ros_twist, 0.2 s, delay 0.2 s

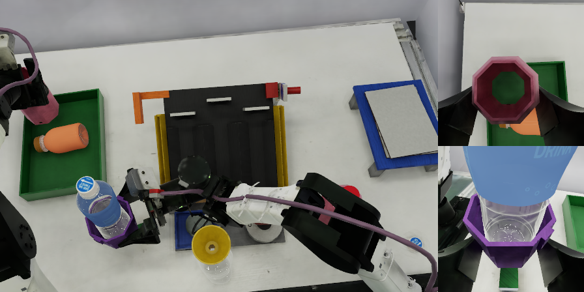R 223 237 126, -28 96 1, 96 29 -2, 75. L 552 446 150, 82 2 -57, 1 -100 -1, 76. Camera 5 46 888, 43 -3 -90, -10 -99 -2

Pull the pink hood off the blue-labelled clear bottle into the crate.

right_twist: {linear: {x: 0.000, y: 0.000, z: 0.000}, angular: {x: 0.00, y: 0.00, z: 0.00}}
right_gripper: {position: 0.035}
left_twist: {linear: {x: 0.000, y: 0.000, z: -0.004}, angular: {x: 0.00, y: 0.00, z: 0.00}}
left_gripper: {position: 0.035}
